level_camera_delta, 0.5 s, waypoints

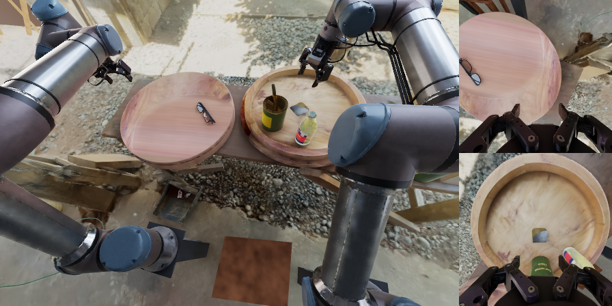R 268 570 633, -22 97 -11, 42 -1 -91, 87. L -536 501 655, 0 98 21, -100 0 -1, 87. Camera 764, -10 88 47, 99 11 0

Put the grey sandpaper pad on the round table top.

R516578502500499500501 L500501500500500500501
